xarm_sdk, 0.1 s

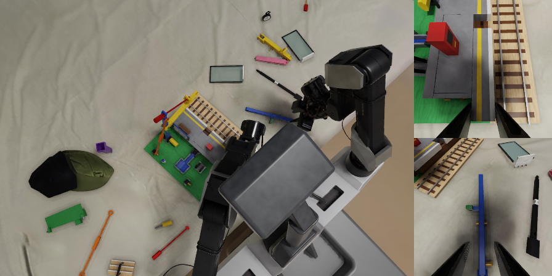R 216 -323 57, 29 17 -94, 53 -85 0, 33. L 257 -74 30, 16 2 -99, 9 -100 0, 29. Camera 207 104 1060, 15 -14 -98, -67 -74 0
right.set_servo_cartesian([215.6, -322.8, 57.2, 179.8, -19.6, 31.8])
right.set_gripper_position(301)
left.set_servo_cartesian([256.9, -74.2, 30.1, -180.0, -9.1, 5.4])
left.set_gripper_position(258)

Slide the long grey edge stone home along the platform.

right.set_servo_cartesian([215.6, -322.7, 57.3, 179.8, -19.5, 31.9])
right.set_gripper_position(302)
left.set_servo_cartesian([257.7, -74.2, 29.9, -180.4, -9.2, 5.8])
left.set_gripper_position(387)
